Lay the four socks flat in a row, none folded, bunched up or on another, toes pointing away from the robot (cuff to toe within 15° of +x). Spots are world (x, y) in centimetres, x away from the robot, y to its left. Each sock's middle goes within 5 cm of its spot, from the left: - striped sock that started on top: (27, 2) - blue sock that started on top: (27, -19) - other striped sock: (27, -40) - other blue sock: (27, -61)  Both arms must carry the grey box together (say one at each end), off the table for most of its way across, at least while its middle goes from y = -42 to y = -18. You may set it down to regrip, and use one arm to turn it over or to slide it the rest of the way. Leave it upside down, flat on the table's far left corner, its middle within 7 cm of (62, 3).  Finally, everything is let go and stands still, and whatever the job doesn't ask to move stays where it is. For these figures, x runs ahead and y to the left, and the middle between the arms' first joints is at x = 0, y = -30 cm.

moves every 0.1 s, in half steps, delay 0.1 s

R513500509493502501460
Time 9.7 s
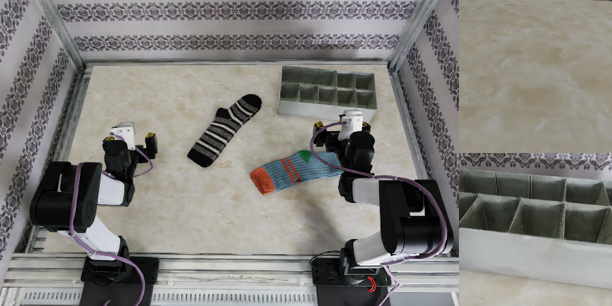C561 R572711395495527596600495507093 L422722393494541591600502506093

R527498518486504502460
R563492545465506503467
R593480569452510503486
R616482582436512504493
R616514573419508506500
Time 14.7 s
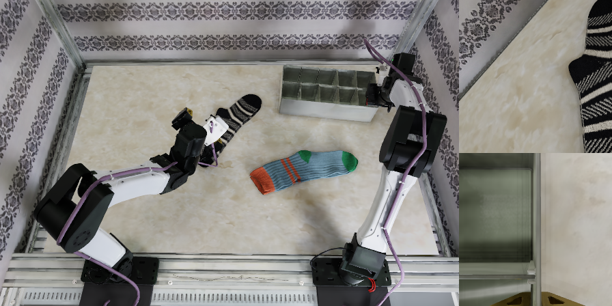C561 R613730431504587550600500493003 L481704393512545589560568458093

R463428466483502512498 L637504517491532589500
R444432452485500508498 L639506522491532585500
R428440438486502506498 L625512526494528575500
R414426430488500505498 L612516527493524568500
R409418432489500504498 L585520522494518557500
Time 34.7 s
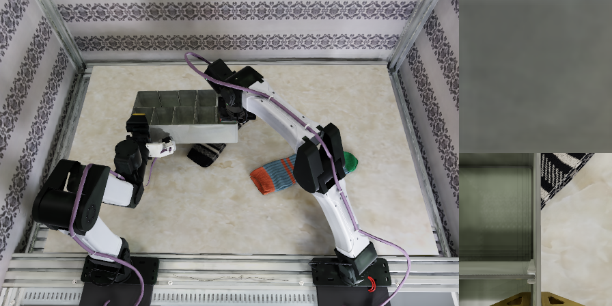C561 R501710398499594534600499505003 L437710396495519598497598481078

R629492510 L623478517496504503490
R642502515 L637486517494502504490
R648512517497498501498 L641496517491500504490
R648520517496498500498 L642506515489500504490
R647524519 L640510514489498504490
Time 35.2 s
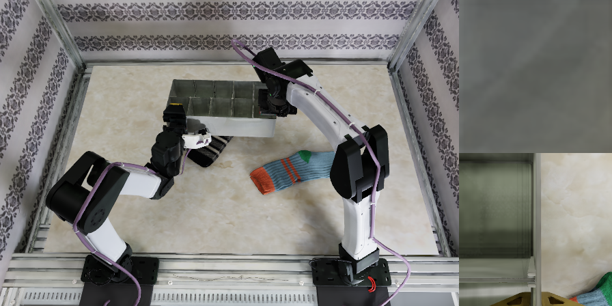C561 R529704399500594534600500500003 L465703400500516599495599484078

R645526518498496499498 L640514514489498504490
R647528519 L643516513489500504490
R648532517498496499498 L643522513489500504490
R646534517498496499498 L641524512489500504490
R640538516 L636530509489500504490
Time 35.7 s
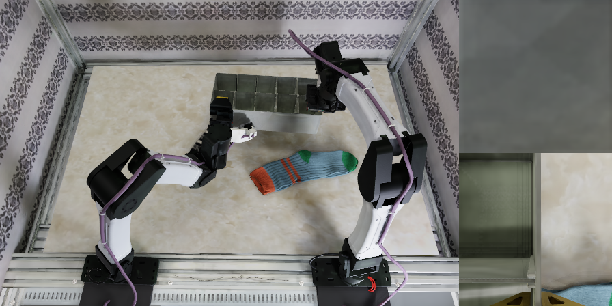C561 R561703401501594534600501496003 L497702405503515599494599485078

R633540515498496499498 L630532509489498504490
R612540513 L607534504489498504490
R592544512 L589536502488498505490
R559548511497494501498 L556540499487498507490
R538550512496492503498 L537542498487496507490
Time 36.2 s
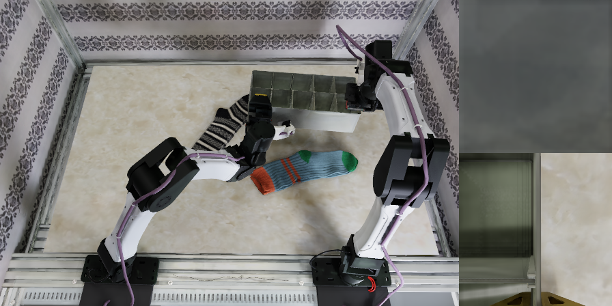C561 R586703402503594535600500494003 L522703407505514599495599486078

R517552515496492503498 L514542498487496507490
R506552514496492503498 L504540497488496510490
R500552513496492504498 L497540496488496510490
R500552513496492504498 L497540496488498510490
R500550513494492504498 L497540496487498509490
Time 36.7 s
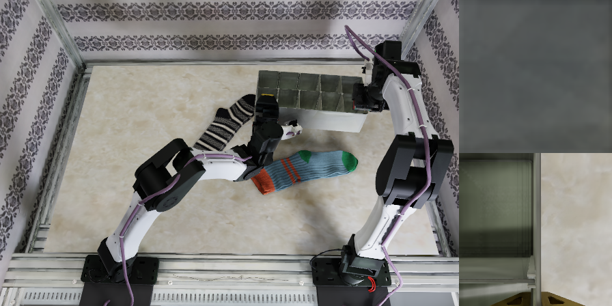C561 R589703402503593535600499494003 L525703408505514599496599486078

R500550513494492504498 L499540497487498509490
R501548512494494504498 L499538497488498510490
R501536507495496502498 L500530496489500508490
R502518505 L500518496493500505490
R503502504 L501506498496500504490
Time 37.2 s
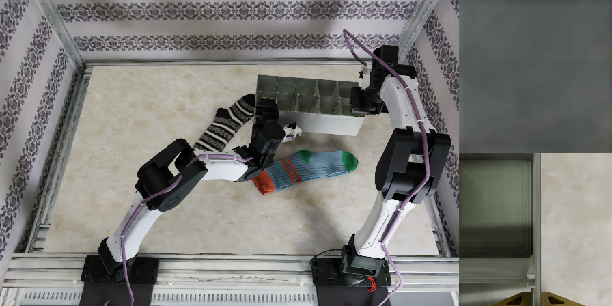C561 R589710403499595532600502495003 L525708407503518598494598482078

R503496504
R503496504
R500496504
R500496504
R500496504
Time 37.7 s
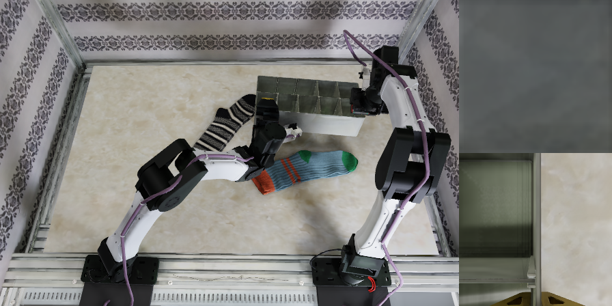C561 R589710403499595532600502496003 L525708407503519598494598481077

R500496504
R501496503
R501496503
R501496503
R492492503 L490496497
R481490502 L479492496
R453486499503498499498 L450486493
R427482499 L424482487
R388478496503498499498 L385474483501500503490
R369472493 L366466487
R358470485504502497498 L353466485504502502490
R355468482504504497498 L351464486506502501490
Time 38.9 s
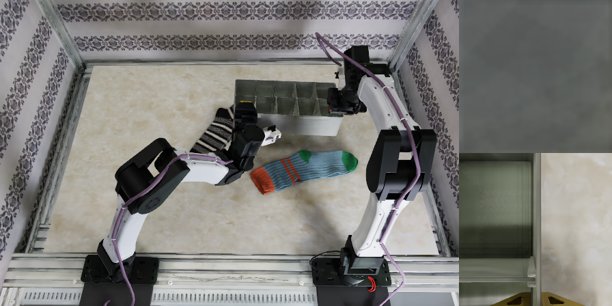C561 R570711404497595531600503502003 L506708404498522598494597478077

R356468480504504496498 L351466484507504499490
R357470482504504496498 L353468485510504498490
R358474485503504495498 L353474485510506498490
R356486484498504495498 L351482484507506499490
R359500479494504495498 L353496481507506499490
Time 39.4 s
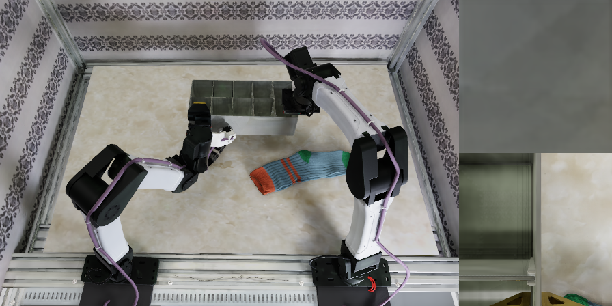C561 R538708403495593536600503505003 L474706401494522597494597477076

R360502475494506495498 L357502478507508499490
R373504473492506494498 L367506476507508499490
R380502472492506494498 L373506477507510499490
R402502472494508495498 L399506479507510499490
R423500471494508495498 L419506480508510497490
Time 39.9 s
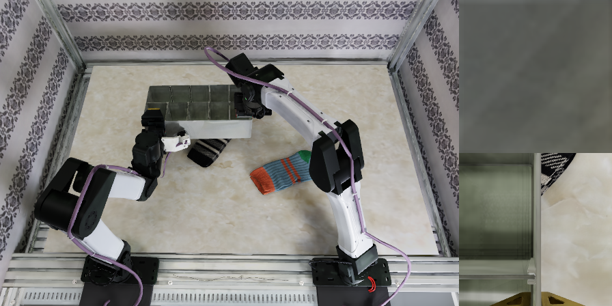C561 R506711402494593536600503508003 L442709399490523597496597476076

R456498471493508492498 L451506482508512497490
R475496474493508492498 L470506483508512497490
R496494476492508494498 L491502487507512499490
R512494477492508494498 L504500487507512499490
R515494478492508494498 L509498487507510499490
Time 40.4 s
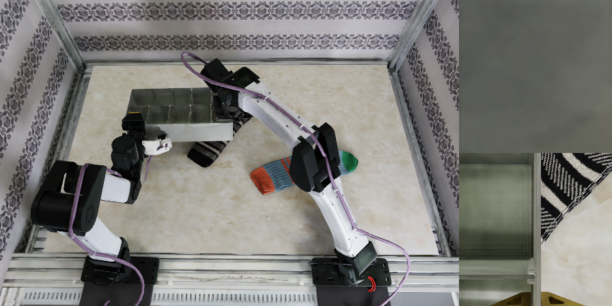C561 R495712401495593536600502508003 L431711398490523597497597477076

R515494478492508494498 L509496487507510499490
R515494478492508494498 L509496487507510499490
R514494480494508495498 L509496487507510499490
R515496483493508496498 L509494491506510501490
R514496485492506498498 L511490496508508502490
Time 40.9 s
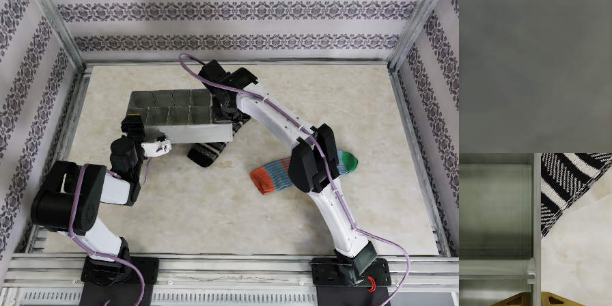C561 R495712400497593536600500508003 L431712396491523597498597476076

R514496489494506499498 L511486501507506504490
R510498494495504502498 L506486501507504504490
R509502496496504500498 L504488500504502504490
R507502499 L502490501504502504490
R506500501 L501490503
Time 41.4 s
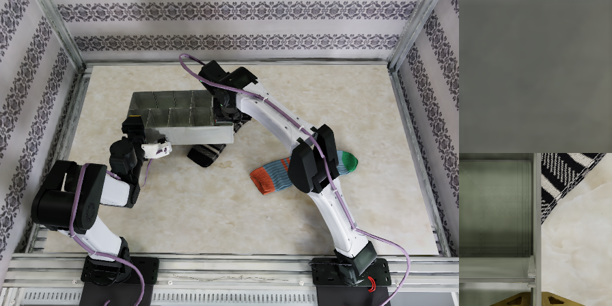C561 R496711398499594534600499507003 L432712396494522597498597478076

R505502503 L499490502
R504504502 L499494502
R503502504 L499496502
R503502504
R503502504
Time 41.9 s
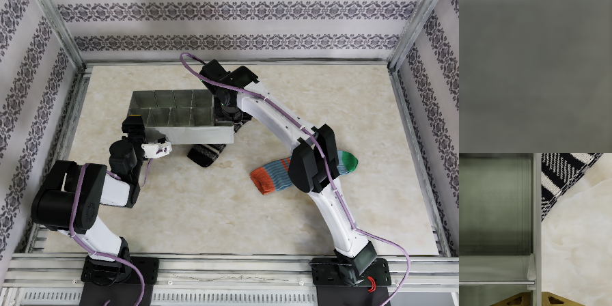C561 R496711398498594533600500506003 L432711396495521598497598479076

R503502504
R503502504
R503502504
R503502504
hold
R504502502500500500534
R502502501500500500534
R500504500501498498522
R493506492499494497500 L496494503502494487490
R493506492500492496500 L496494503501494485490
R493504492500494496500 L496494503501494485490
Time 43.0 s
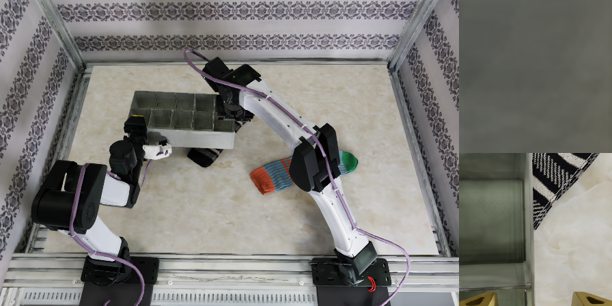C561 R497711399498594533600502503035 L433712396496521598489597479076

R493490487502494496500 L495494502501494485490
R497476483506494496500 L496492503503494486490
R495436469513494497500 L496490503504496488490
R496398453520496496500 L496490503504496493490
R499372448523496498500 L496490503504496497490
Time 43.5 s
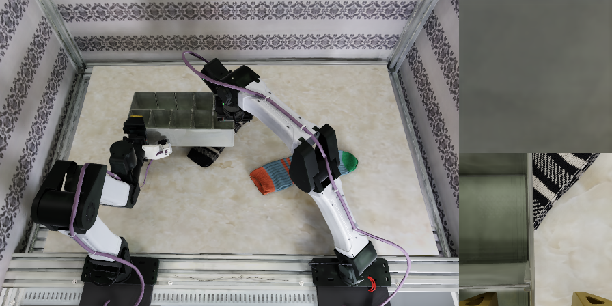C561 R496709399498593536600501504035 L432712396496522597495597478076

R508364444523498498500 L498490504
R537396444513502497500 L498490504
R561428445503504495500 L498490504
R600464434486502493500 L498490504
R624492421475500492500 L501490503
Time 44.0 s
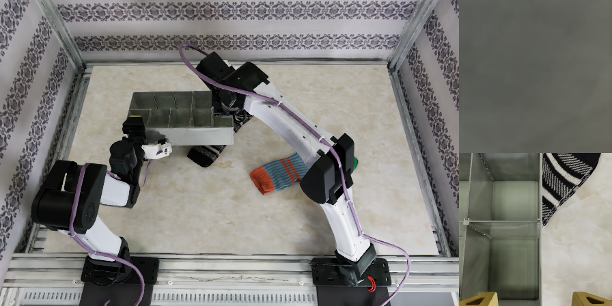C561 R496690391494588547600503507035 L432712396495522597496597478076

R622524416465488489500 L501490503
R601544414462476492500 L501490503
R554580404455452491500 L501492503
R520608396451436491500 L501490503
R497612407453430492500 L501492503
